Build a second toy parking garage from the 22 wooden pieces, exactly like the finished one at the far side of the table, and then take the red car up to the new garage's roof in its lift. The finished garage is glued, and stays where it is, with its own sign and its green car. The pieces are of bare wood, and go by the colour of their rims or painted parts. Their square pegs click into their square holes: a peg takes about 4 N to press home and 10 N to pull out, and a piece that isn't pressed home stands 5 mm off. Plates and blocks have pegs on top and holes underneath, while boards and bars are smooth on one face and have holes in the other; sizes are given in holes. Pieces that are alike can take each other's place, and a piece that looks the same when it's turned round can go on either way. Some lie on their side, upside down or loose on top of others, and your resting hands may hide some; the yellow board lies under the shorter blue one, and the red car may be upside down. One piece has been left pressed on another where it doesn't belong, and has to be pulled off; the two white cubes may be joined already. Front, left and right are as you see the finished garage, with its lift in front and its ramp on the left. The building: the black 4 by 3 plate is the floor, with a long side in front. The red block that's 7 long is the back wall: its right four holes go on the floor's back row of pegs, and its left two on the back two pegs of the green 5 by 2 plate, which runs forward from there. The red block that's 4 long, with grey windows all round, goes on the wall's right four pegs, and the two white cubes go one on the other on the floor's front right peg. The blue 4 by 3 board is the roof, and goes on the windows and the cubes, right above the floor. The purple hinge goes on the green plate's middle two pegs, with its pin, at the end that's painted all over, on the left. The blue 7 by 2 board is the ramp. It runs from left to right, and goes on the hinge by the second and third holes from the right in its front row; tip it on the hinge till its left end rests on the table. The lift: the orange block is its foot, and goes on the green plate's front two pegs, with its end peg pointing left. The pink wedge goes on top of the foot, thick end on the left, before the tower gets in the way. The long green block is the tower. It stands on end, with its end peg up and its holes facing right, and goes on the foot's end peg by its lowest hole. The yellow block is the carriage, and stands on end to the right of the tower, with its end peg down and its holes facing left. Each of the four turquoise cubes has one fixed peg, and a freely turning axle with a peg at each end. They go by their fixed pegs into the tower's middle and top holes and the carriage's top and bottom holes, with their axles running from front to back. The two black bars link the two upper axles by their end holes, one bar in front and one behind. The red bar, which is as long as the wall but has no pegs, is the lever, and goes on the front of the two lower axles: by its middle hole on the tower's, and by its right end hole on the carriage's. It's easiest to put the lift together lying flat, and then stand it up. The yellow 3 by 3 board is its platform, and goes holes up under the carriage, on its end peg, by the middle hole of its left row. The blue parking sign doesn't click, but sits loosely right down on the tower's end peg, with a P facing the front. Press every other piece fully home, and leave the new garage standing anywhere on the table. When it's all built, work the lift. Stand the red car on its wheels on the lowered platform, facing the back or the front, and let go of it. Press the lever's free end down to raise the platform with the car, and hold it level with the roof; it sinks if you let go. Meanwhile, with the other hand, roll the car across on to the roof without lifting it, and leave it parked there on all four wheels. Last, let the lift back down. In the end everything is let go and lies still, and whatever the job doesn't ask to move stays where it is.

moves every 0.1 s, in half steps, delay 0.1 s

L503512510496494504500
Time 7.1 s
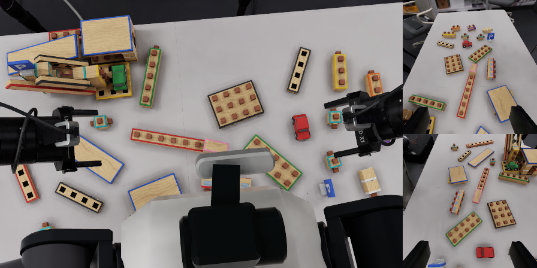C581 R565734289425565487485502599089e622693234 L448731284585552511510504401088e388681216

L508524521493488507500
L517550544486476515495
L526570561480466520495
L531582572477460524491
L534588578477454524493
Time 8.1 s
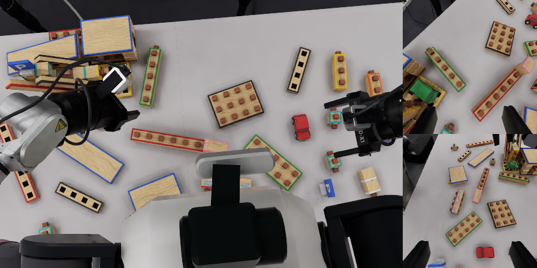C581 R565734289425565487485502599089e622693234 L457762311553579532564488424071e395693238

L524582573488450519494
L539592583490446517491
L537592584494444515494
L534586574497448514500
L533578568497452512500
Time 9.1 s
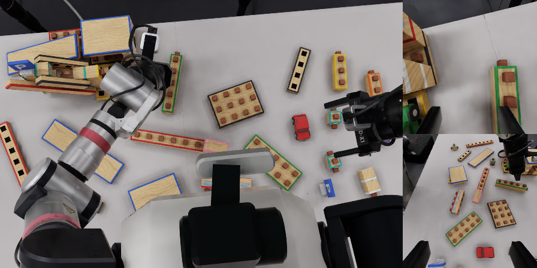C581 R565734289425565487485502599089e622693234 L468794339507589546599500485061e435717256

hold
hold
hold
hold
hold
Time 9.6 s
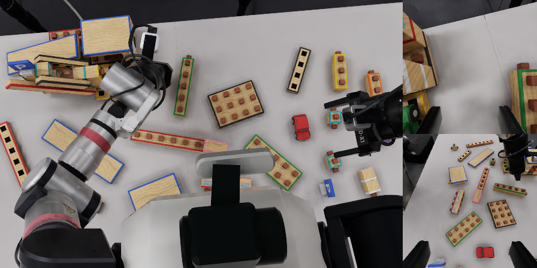C581 R565734289425565487485502599089e622693234 L468794339507588546599500485061e435717256

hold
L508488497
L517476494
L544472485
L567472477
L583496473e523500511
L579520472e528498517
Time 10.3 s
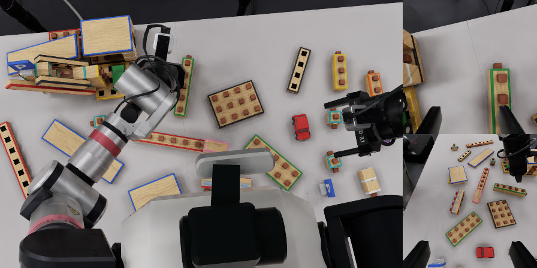C581 R565734289425565487485502599089e622693234 L476788337507588546599500486061e438718255

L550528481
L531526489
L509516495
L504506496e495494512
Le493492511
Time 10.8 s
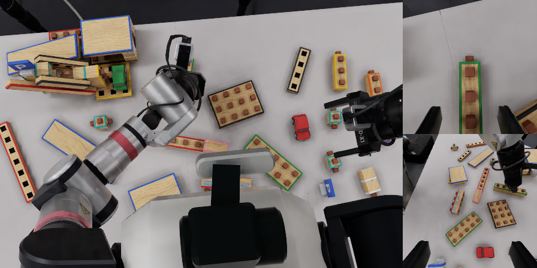C581 R565734289425565487485502599089e622693234 L488794332507588546599500485061e443718257

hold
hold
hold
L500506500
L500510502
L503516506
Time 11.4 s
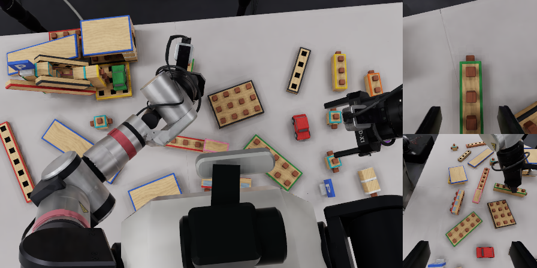C581 R565734289425565487485502599089e622693234 L488794333507588546599500485061e443717258

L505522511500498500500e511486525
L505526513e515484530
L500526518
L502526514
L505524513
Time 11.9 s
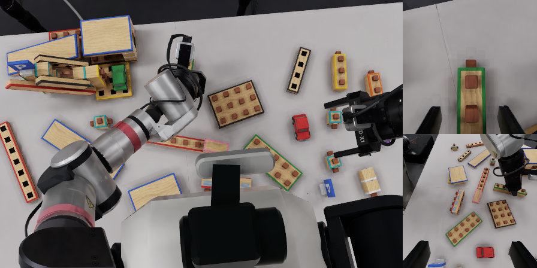C581 R565734289425565487485502599089e622693234 L488801336506588546599500486061e447715263

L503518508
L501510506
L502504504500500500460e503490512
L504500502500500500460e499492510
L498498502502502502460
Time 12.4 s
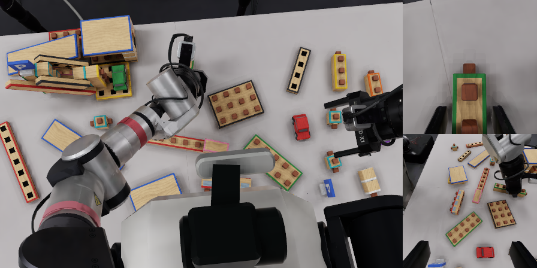C581 R565734289425565487485502599089e622693234 L489804337507588546599500487039e451713265

L498500500500500502469
L498500500500500500469
L500500500500500500469
hold
hold
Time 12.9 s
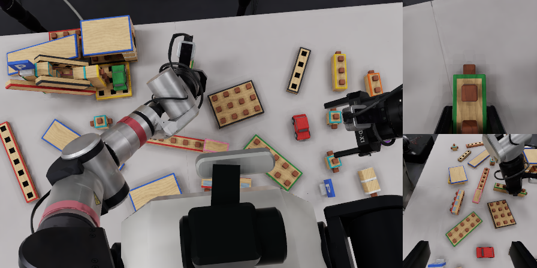C581 R565734289425565487485502599089e622693234 L489804337506588546599500486031e451713266

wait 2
L502492500
L500484500
L489466493
L478452484500496500490
L457442465500492498490
L441436447500492498490
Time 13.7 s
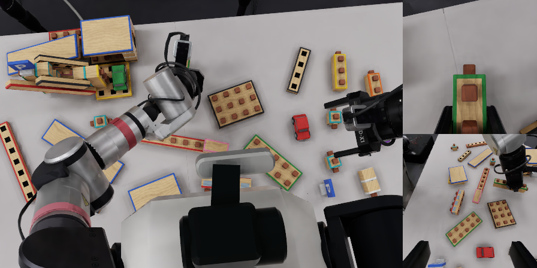C581 R565734289425565487485502599089e622693234 L487798336505589546599501487031e444713264

L419446429500488500490
L412454420500486500490e415512406
L404466415500486500490e428512388
L403472413500484498490
L399478413500484500490
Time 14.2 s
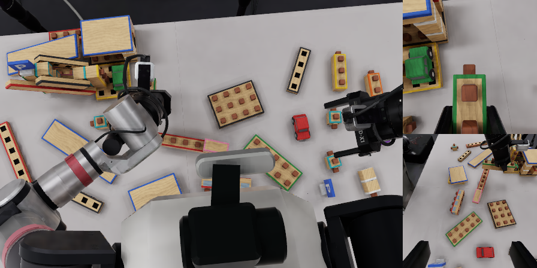C581 R565734289425565487485502599089e622693234 L467784318501588547600500498031e421715245

L399480413500486500490e450480382
L406494416500486500490e471484374
L406508418500484500490
L428522436500490500490
L449528454500492500490e511494431
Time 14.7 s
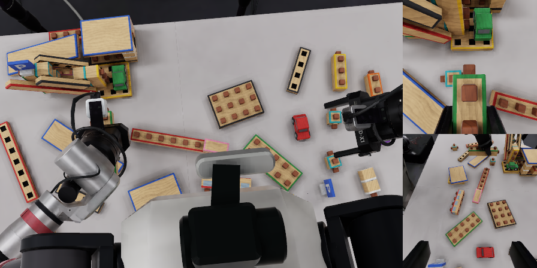C581 R565734289425565487485502599089e622693234 L441782295494588547599500512031e408709217

L472522477e532514447
L487516489
L496506500
Le509506495
Le509506495
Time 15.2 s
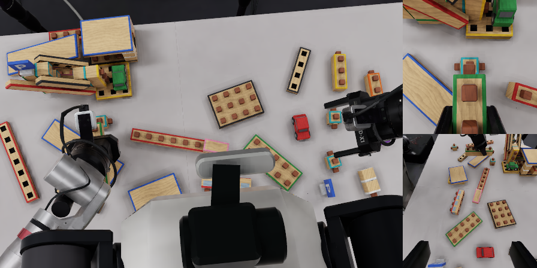C581 R565734289425565487485502599089e622693234 L435786290493588546599500515031e410709208

hold
hold
hold
L499502512
L497506524
L496512538
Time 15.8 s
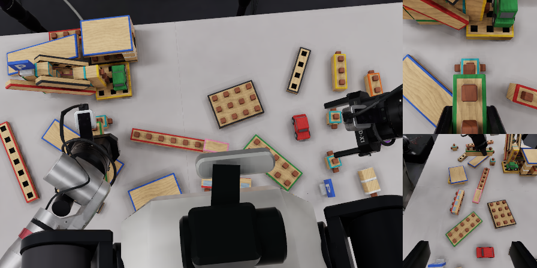C581 R565734289425565487485502599089e622693234 L435787291493588546599500515031e411710208

L496520542e525526527
L499520526e527524515
L501516510
L500512504
L502508504
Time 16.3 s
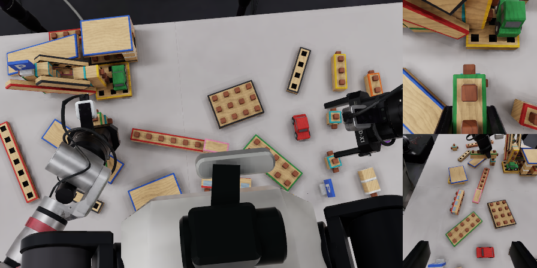C581 R565734289425565487485502599089e622693234 L434791297493588546599500515031e415714212

L502504502
L502502500
L504502500
hold
L502502500
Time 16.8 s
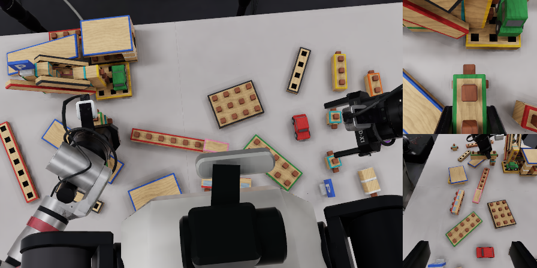C581 R565734289425565487485502599089e622693234 L434792297493588546599500515031e415714213

hold
hold
hold
hold
hold
L500500502
L500502502
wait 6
L502500502
hold
L500502500
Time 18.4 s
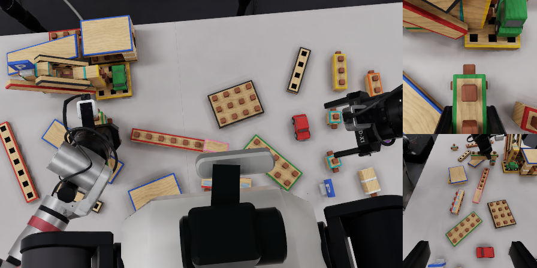C581 R565734289425565487485502599089e622693234 L435793298493588547599500515031e416714213

L500504498
L500504500
L500504500
L500504500
L502506500
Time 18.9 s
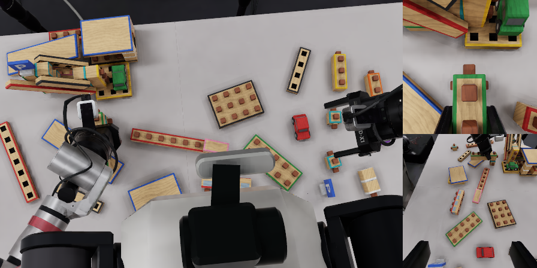C581 R565734289425565487485502599089e622693234 L434794298493588546599500515031e416715213

L500506502
L500506502
Le512506497
L500506498e512508497
L500506498
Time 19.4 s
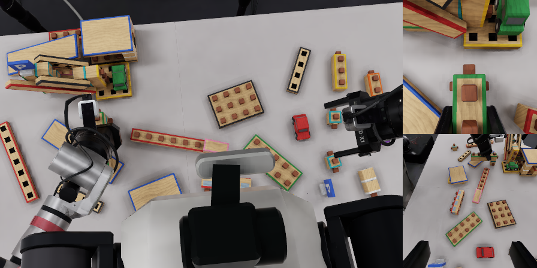C581 R565734289425565487485502599089e622693234 L435795298493588547599500515031e417715213

L498506498
L498506498
L498506498
L500506498
L500504498
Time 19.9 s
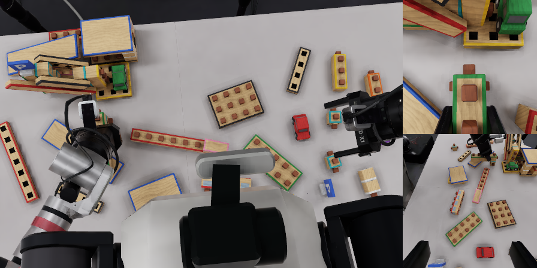C581 R565734289425565487485502599089e622693234 L435796298493588547599500515031e418716213

L500504498
L500504498
L500506498
L500500500
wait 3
L500494500
L500486500
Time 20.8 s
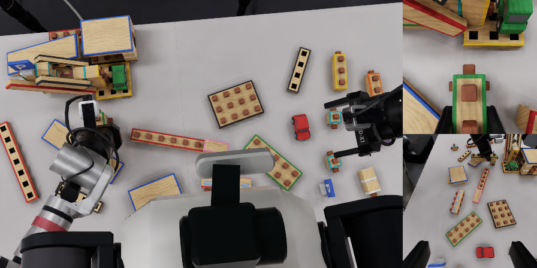C581 R565734289425565487485502599089e622693234 L435796298493588547599500515031e417715213

L491472489500510502490
L482462476498520502490
L464460446492542503490
L454460427488562503490
L440464407489574505490e392358493
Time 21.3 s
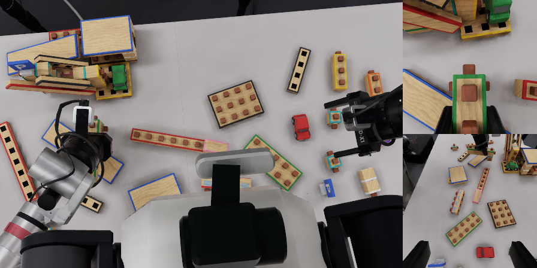C581 R565734289425565487485502599089e622693234 L430788290503590543600501491031e405703211

L436464399492580503490e406338514
L433468394494580499490
L463476410497572494490
L448482438498544502490
L458486457503532506490
